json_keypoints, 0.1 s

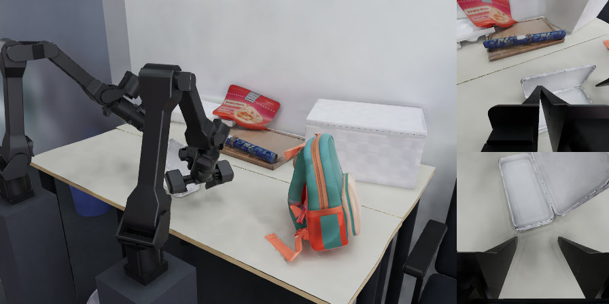R 348 -72 33, 25 50 -83, 89 -46 -1, 70. L 424 121 131, 68 -31 -67, -41 -91 1, 0. Camera -426 -775 601, 73 55 -40, 60 -80 0
{"right": {"points": [318.2, -133.0, 132.4, 308.5, -51.9, 33.7, 388.4, -92.9, 33.0]}, "left": {"points": [343.3, 157.6, 211.0, 420.3, 111.4, 130.7, 428.5, 129.7, 130.6]}}

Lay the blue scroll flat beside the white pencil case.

{"right": {"points": [317.1, -141.4, 136.7, 307.0, -60.5, 37.7, 387.4, -101.7, 37.0]}, "left": {"points": [339.4, 161.3, 215.4, 416.2, 114.6, 135.3, 424.6, 132.8, 135.3]}}
